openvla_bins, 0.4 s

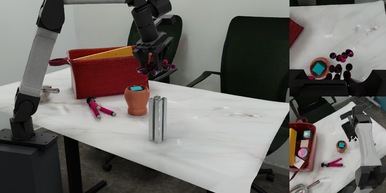R 22 -95 1056, 32 76 56, 76 15 -64, 55. Camera 432, -1 -95 -32

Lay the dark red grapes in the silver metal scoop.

83 122 134 124 92 116 51
